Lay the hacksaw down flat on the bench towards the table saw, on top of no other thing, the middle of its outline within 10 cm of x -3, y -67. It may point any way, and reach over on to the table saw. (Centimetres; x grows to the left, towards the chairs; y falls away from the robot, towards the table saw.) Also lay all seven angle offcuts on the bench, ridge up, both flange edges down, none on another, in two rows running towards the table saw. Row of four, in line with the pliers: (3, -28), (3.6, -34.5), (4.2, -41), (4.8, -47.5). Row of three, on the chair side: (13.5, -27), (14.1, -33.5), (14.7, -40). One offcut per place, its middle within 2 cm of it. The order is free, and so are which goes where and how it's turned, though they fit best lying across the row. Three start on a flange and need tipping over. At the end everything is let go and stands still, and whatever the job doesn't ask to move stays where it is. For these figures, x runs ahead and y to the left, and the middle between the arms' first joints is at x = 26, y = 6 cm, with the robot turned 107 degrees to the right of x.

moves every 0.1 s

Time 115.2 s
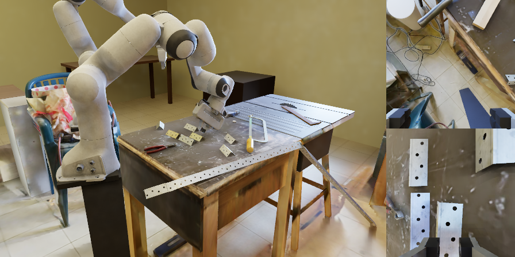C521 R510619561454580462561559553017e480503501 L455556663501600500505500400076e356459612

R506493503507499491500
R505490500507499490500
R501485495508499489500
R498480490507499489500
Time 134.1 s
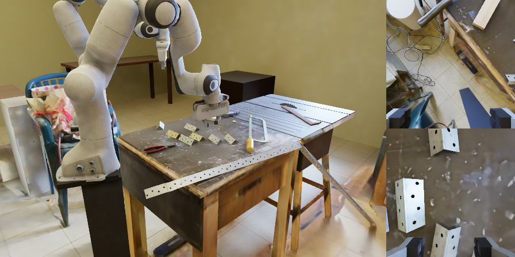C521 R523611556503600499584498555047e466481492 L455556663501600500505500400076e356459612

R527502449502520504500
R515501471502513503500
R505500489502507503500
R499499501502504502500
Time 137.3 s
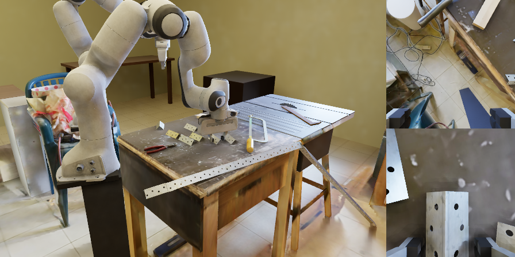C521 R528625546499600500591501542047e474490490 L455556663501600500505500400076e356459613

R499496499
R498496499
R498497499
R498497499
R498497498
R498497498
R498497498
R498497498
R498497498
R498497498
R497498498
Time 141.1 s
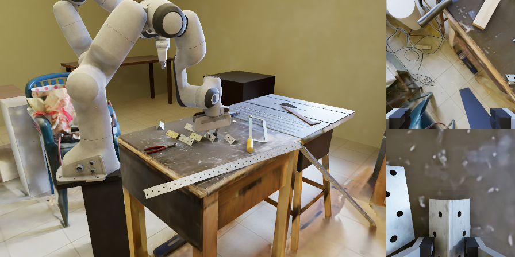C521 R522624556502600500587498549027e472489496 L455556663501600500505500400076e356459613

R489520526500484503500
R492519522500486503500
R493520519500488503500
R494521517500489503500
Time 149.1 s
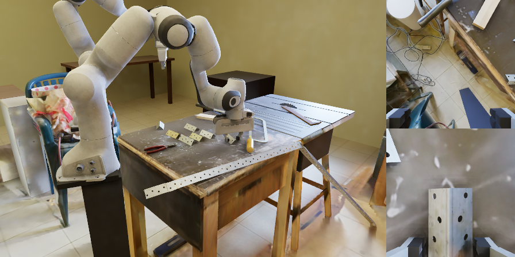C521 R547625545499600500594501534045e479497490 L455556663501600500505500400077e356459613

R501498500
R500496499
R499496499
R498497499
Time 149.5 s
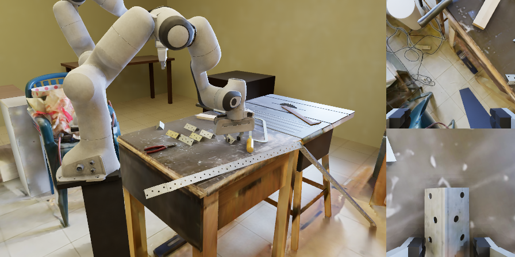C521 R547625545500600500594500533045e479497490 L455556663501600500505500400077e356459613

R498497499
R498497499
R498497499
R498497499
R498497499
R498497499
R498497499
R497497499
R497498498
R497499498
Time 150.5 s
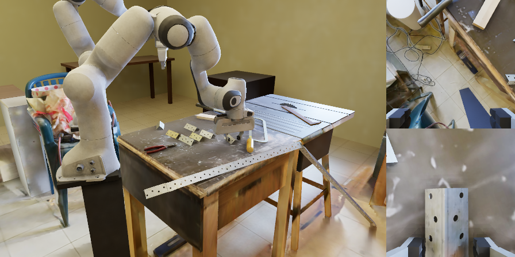C521 R547624545500600500594500534045e479497490 L455556663501600500505500400077e356459613

R497500499
R498500499
hold
hold
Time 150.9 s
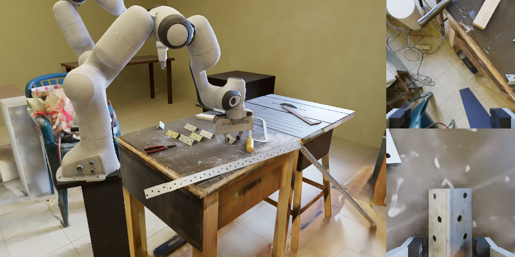C521 R546624545500600500594500534045e479496490 L455556663501600500505500400077e356459613

hold
hold
R501500499500500500484
R501502500500500500484
R501502500500500500492
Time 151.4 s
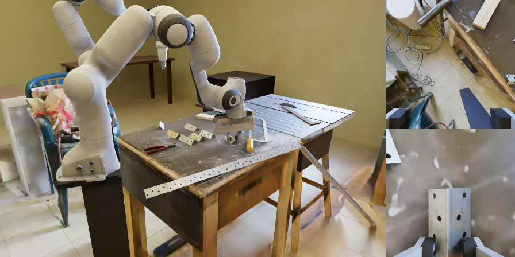C521 R547624545500600500594500534026e478496490 L455556663501600500505500400077e356459613

R500504500500500500505
R499505500
R500504500
R501504500
R501511500
R501516500
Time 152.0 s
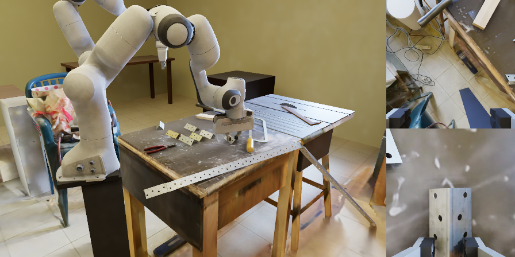C521 R546624545500600499594500533027e478496490 L455556663501600500505500400077e356459613

R500520500
R500523501
R500523503
R499523504
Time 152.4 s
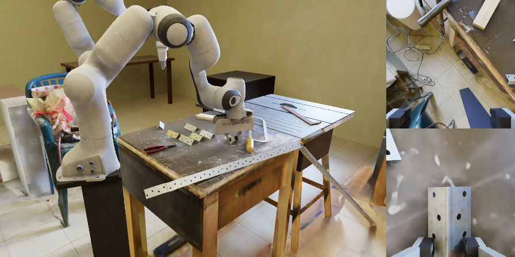C521 R547624545500600499594500533028e478496490 L455556663501600500505500400077e356459613

R497523508502498501500
R494522513502497501500
R491522520502495501500
R487522526502493501500
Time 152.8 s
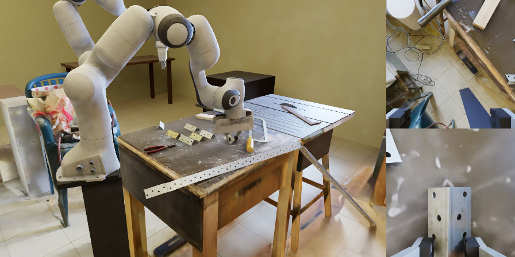C521 R546624546501600498594500535028e478496491 L455556663501600500505500400077e356459613

R484520531502492502500
R483519533502491502500
R484520532502491502500
R485520531502490502500
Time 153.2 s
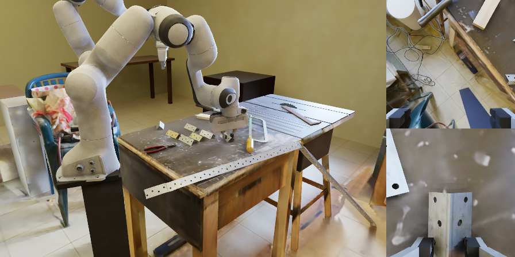C521 R542624554502600498591499542029e477496494 L455556663501600500505500400077e356459613

R487522530502490502500
R487522530502490503500
R487523531502489503500
R487523531502489503500
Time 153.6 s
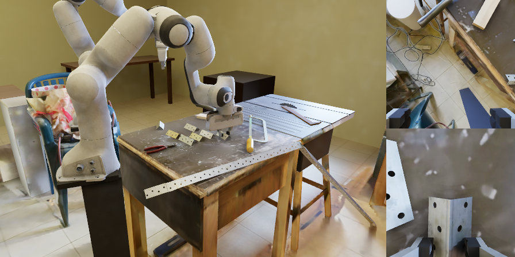C521 R538624560502600498587499549029e477496497 L455556663501600500505500400077e356459613

R487523532502489503500
R486525533502488503500e510524514
R483525538502486503500
R483527537502487504500
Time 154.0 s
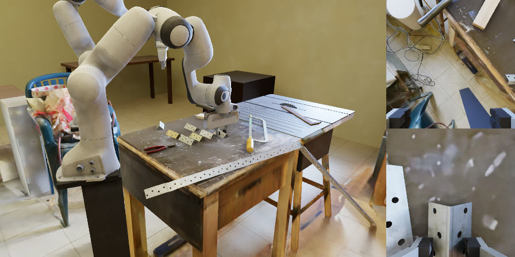C521 R535624567503600499583498556030e476497500 L455556663501600500505500400077e356459613

R485527533501488504500
R487527528501489504500
R489528523501491504500
R490528521501492504500
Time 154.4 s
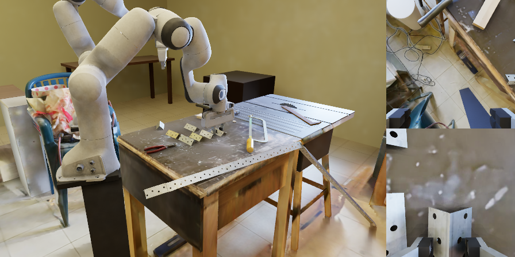C521 R532625573503600498578499562030e476498503 L455556663501600500505500400077e356459613

R491528519502493504500
R491526519502494504500
R490525519502494504500
R491525517502494504500
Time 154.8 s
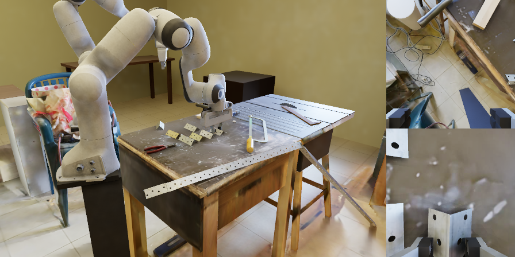C521 R530624575503600499576498565030e476498504 L455556663501600500505500400077e356459613

R492525517501494504500
R492524516501494504500
R493523515501495504500
R494523513501496504500
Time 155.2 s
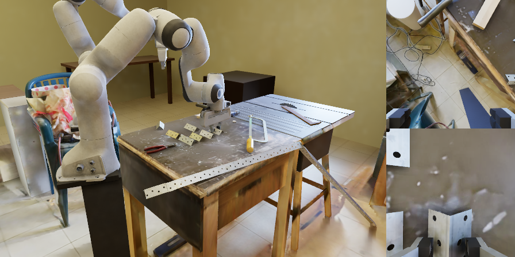C521 R529625577503600499574499567030e475498505 L455556663501600500505500400077e356459613

R496523511502497504500
R497523510502497504500
R497523509502497504500
R497523509502497504500
R500500500500500500500
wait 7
R500493500
R500485500
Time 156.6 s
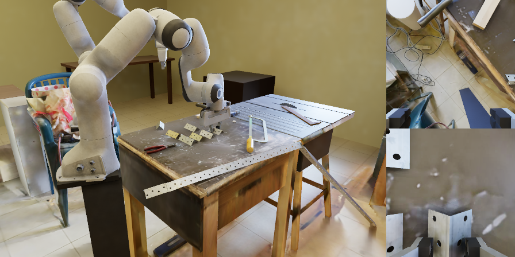C521 R528624578503600498574499567030e475498504 L455556663501600500505500400077e356459613

R499468500
R499452500
R485455502500504500519
R470465503501507501519
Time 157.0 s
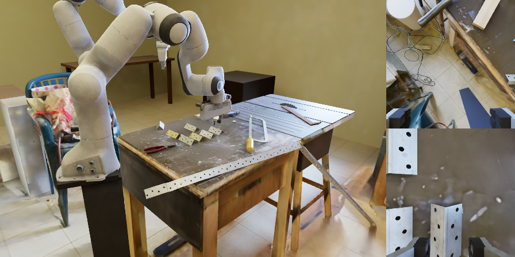C521 R528615579505600498575498567043e472493503 L455556663501600500505500400077e356459613

R442480508501514503512
R421491512501519504500
R408496516502522503500
R404496517503524502500
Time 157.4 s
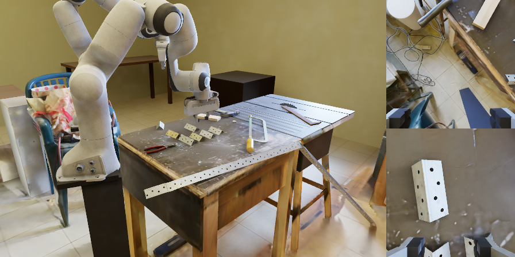C521 R507613583503600497585499553047e465486505 L455556663501600500505500400077e356459613

R405494516503524502500
R408492514503525502500
R411491514503525502500
R412491515503526501500
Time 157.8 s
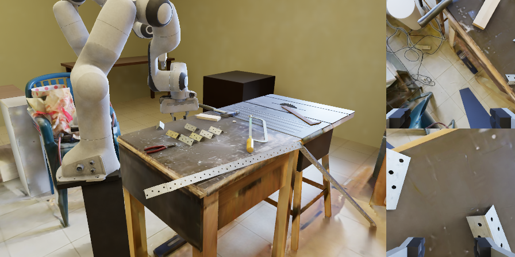C521 R478613588501600498595500531047e455480510 L455556663501600500505500400077e356459613

R419492514503524501500
R426493514502522501500
R451493510502516501500
R473493507502511501500
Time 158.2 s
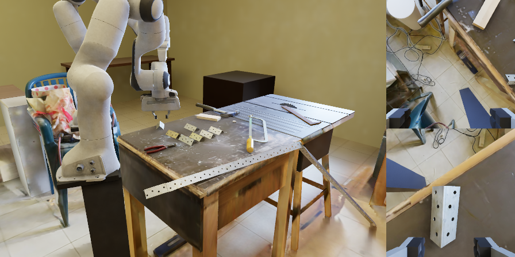C521 R457613591500600498599500513047e447477515 L455556663501600500505500400077e356459613

R492494504503507501500
R502495502503505501500
R504496502503503501500
R503496502502503501500
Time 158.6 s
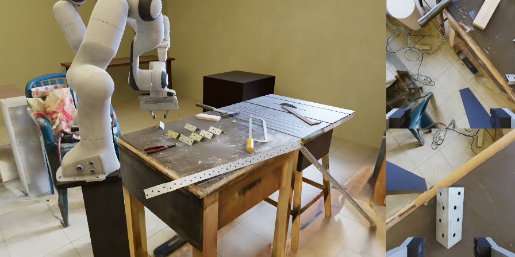C521 R455612592501600498600500510047e445476515 L455556663501600500505500400077e356459613

R501495503502502501500
R501495503502502501500
R501495503
R500497502
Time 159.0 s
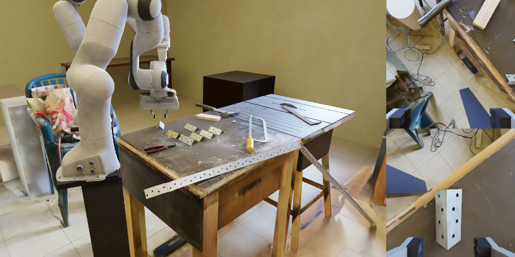C521 R455611592500600499600500507047e445476515 L455556663501600500505500400077e356459613

R500498501
hold
hold
hold
